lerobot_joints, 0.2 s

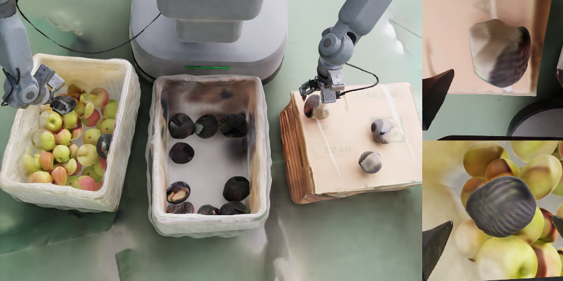R joints 64 19 -157 92 -27 38 -24, 182 -513 205, -26 11 -96, 56 83 -6, 101. L joints -7 16 78 -136 -122 34 -49, 186 369 292, 9 3 -100, 15 -99 -2, 98. Camera 933 -4 1924, -34 1 -94, -2 100 2
{"right_j1.pos": 63.7, "right_j2.pos": 18.8, "right_j3.pos": -157.3, "right_j4.pos": 92.2, "right_j5.pos": -26.7, "right_j6.pos": 38.4, "right_j7.pos": -23.5, "right_grip.pos": 100, "left_j1.pos": -7.0, "left_j2.pos": 15.9, "left_j3.pos": 78.3, "left_j4.pos": -135.9, "left_j5.pos": -122.3, "left_j6.pos": 34.0, "left_j7.pos": -48.5, "left_grip.pos": 97}

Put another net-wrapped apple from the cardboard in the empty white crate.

{"right_j1.pos": 61.3, "right_j2.pos": 18.5, "right_j3.pos": -155.3, "right_j4.pos": 91.0, "right_j5.pos": -26.5, "right_j6.pos": 38.9, "right_j7.pos": -22.8, "right_grip.pos": 100, "left_j1.pos": -6.7, "left_j2.pos": 15.4, "left_j3.pos": 78.9, "left_j4.pos": -135.2, "left_j5.pos": -121.8, "left_j6.pos": 33.6, "left_j7.pos": -48.0, "left_grip.pos": 97}
